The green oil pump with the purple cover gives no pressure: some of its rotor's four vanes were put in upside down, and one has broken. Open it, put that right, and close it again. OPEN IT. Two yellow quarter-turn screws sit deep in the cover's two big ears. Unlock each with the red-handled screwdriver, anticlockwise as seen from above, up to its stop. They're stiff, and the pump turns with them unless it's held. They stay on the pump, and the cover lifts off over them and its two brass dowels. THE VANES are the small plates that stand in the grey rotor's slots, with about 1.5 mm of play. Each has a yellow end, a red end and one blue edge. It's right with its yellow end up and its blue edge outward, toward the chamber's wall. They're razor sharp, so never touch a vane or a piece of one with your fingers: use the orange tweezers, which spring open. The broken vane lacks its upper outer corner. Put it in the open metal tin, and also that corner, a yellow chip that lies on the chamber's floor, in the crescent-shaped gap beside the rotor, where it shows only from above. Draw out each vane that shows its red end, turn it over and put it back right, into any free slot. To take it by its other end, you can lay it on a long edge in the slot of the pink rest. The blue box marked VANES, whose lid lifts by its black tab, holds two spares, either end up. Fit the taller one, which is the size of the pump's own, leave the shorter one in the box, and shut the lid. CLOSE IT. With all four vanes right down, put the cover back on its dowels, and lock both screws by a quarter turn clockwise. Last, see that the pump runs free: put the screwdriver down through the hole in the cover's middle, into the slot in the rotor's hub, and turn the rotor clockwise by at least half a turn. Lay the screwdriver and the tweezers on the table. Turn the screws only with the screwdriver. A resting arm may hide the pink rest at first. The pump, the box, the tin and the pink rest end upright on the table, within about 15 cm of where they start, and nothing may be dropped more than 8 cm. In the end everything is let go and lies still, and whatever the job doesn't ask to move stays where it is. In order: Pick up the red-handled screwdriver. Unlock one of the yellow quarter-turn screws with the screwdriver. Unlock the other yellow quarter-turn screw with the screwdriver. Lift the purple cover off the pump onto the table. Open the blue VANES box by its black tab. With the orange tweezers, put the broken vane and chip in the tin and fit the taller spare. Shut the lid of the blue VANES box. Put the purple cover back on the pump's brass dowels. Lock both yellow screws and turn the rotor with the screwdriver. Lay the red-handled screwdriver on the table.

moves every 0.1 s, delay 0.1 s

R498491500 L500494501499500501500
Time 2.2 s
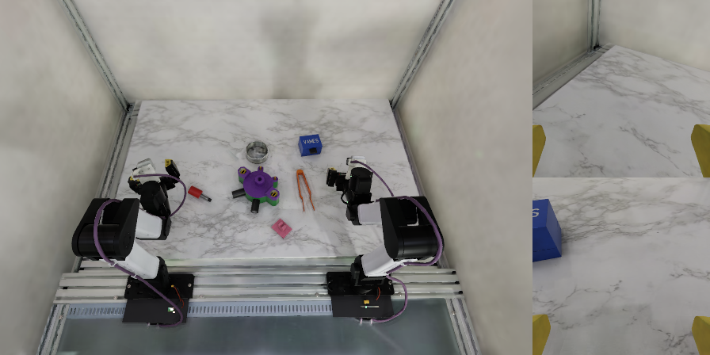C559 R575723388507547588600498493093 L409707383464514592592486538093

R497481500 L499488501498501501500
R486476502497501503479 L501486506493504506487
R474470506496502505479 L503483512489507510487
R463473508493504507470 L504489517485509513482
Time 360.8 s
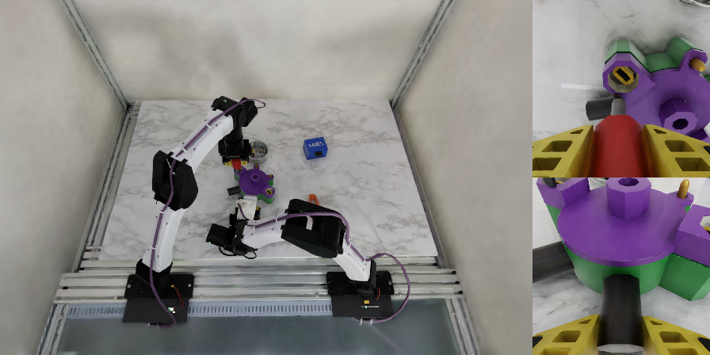C559 R489732357512544589599499488026 L479710385499600496600501509030

L502494502506502498490
L502494502505502499490
L502494502505502499490
L502494502505502499490
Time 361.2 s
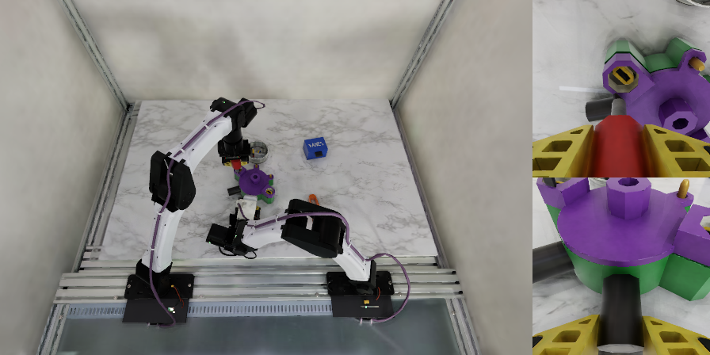C559 R489732357512544589599499488026 L479710385500600497600500509030

L502494502505502499490
L502494502504502499490
L502494503503502500490
L501494503503501500490
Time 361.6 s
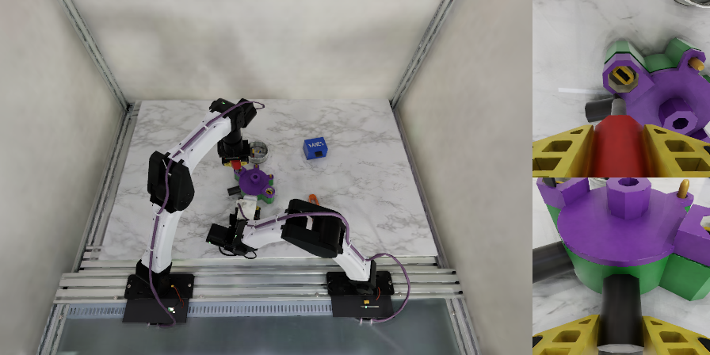C559 R489732357512544589599499488026 L479710385501600498600500509030

L500494502
L500494502
L500494502
L500494499
L500495498
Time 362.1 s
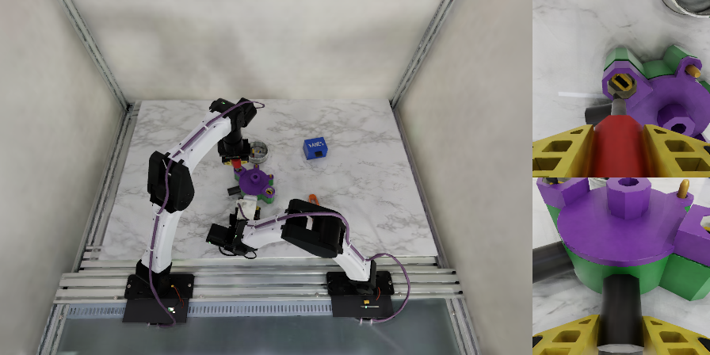C559 R489732357512544589599499488026 L479710386500600501600500509030

L500495498
L500495498
L500496498
L500498498
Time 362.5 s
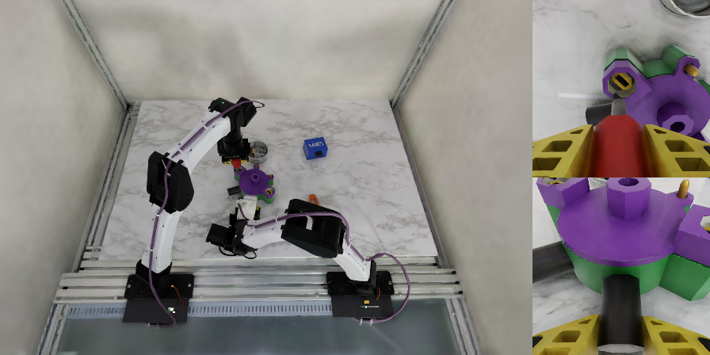C559 R489732357512544589599499488026 L479709387501600502600499509030

L500499498
L501499498
L500499498
L500499498
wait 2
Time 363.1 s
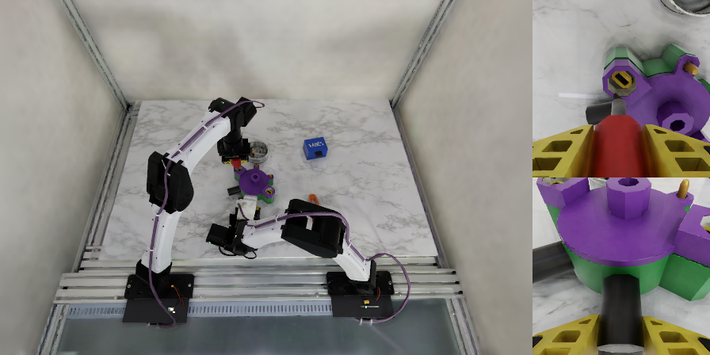C559 R489732357512544589599499488026 L479709386500600501600499509030

hold
hold
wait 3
L502501502
L502502504501500499490
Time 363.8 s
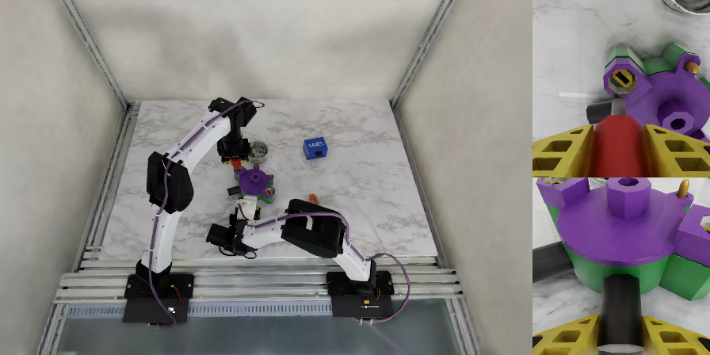C559 R489732357512544589599499488026 L479709386500600501600499509030

L502502503
L502504502
L502504502
L502504502
L502504502
L502504502
L501504502
L501504502
L501504502
L501504502
L501504501
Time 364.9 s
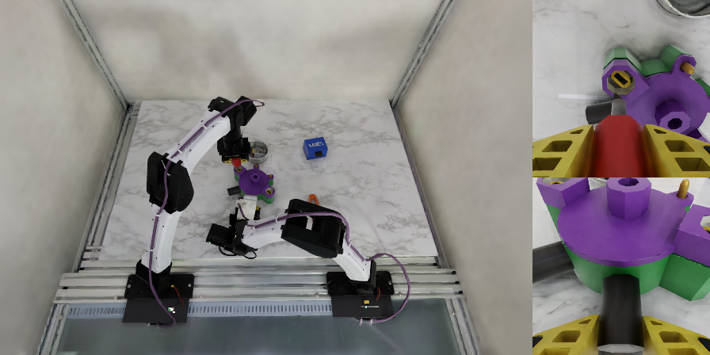C559 R489732357512544589599499488026 L479708387501600503600499509030

L500504501
L500504500
L499504499
L499504499
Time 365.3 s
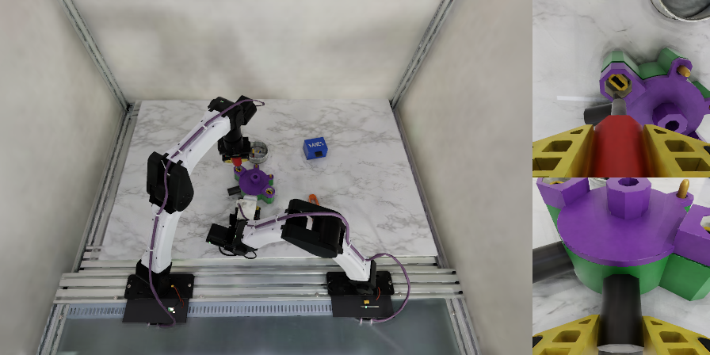C559 R489732357512544589599499488026 L480708387502600503600498509030

L499503499
L499502499
L500502499
L499502500
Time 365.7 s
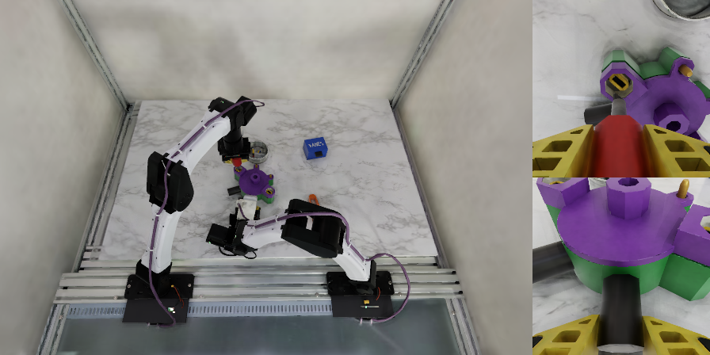C559 R489732357512544589599499488026 L479709387501600503600499509030

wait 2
L500501498
L500500496498500500490
L500500496
L500499497
L500499497
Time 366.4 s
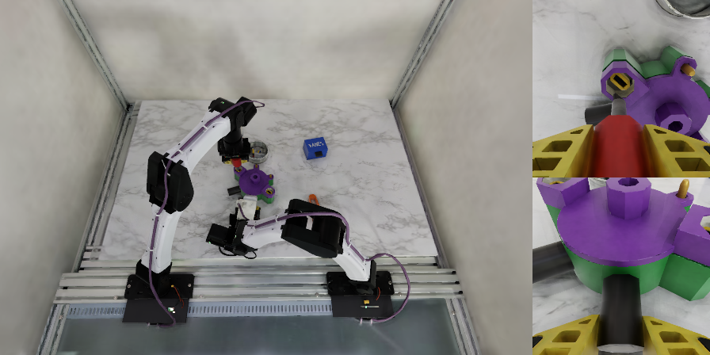C559 R489732357512544589599499488026 L479709387501600502600499508030

L500499497
L500499497
L500499497
L499499497
L499499498
hold
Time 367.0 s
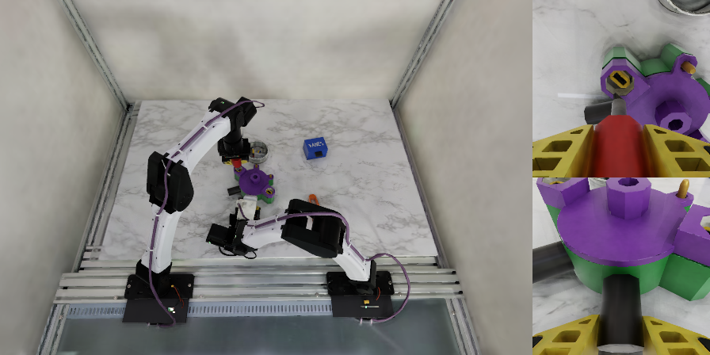C559 R489732357512544589599499488026 L479709386501600501600499508030

hold
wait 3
L501500503
L501501504502500500490
L501501504
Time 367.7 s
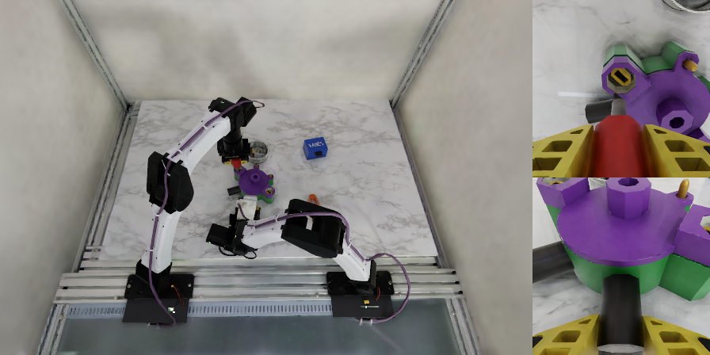C559 R489732357512544589599499488026 L479709386501600501600499508030

L500502503
L500502503
L500502503
L500502503
L500502503
L501502503
L501502502
L501502502
L500502502
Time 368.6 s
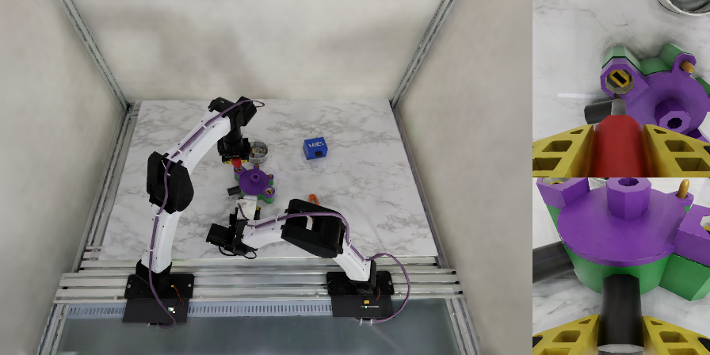C559 R489732357512544589599499488026 L480709387502600502600498508030

L500502501
L499502500
L499502499
L499502499
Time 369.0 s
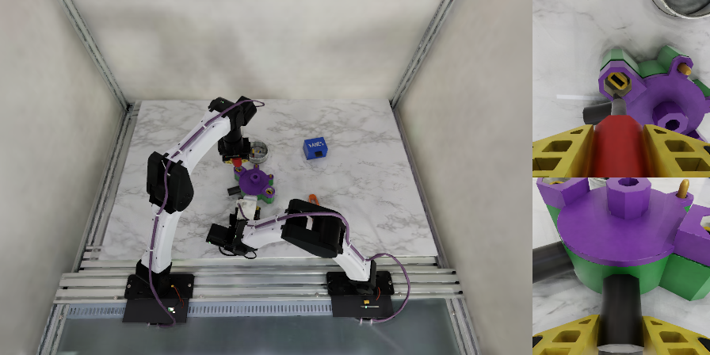C559 R489732357512544589599499488026 L480709387502600502600498508030

hold
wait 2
L499500503501500500490
L499500505502500501490
L499500505
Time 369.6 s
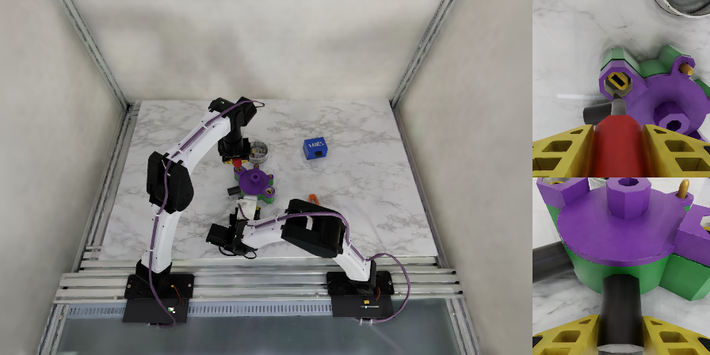C559 R489732357512544589599499488026 L480709387502600502600498508030

L499500504
L500500503
L500500503
L500500503
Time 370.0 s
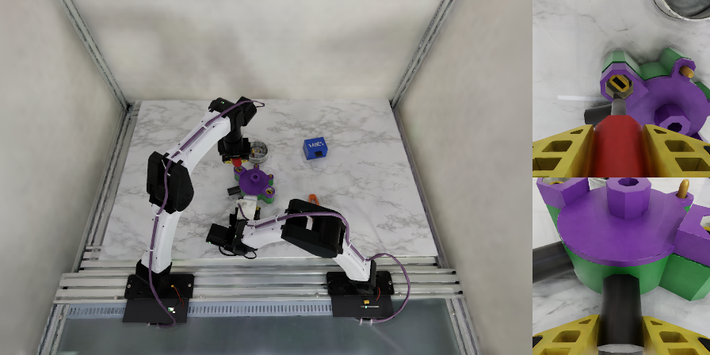C559 R489732357512544589599499488026 L479709387501600503600499508030

L500500503
L501500502
L501500502
L501500502
L501500502
hold
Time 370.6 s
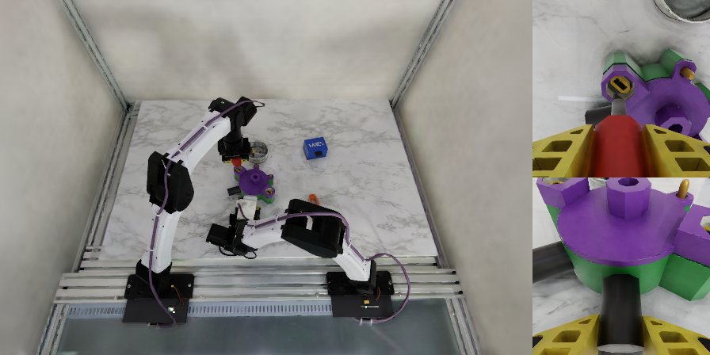C559 R489732357512544589599499488026 L479709388501600503600499508030

hold
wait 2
L500500502501500500490
L500501505502500500490
L500501505
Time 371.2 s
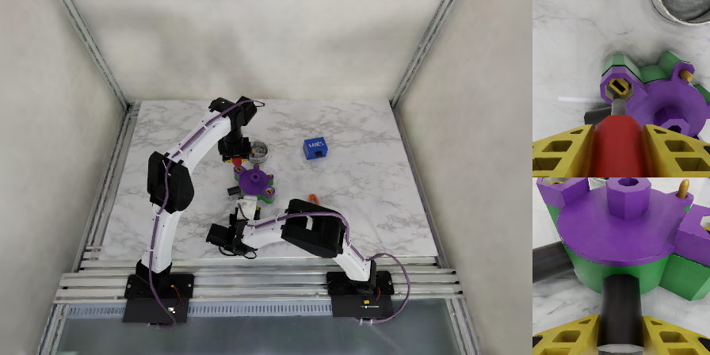C559 R489732357512544589599499488026 L480709388501600504600499508030

L500501503
hold
hold
hold
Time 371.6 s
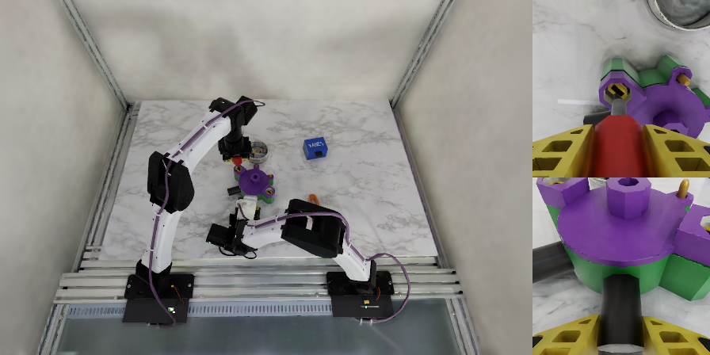C559 R489732357512544589599499488026 L480709389501600506600499508030

hold
L499500501
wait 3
L500503500
L500506500499500501490
L500509500498500502490
L499512500497500502490
L500509500
L500507499
L500505499499500501490
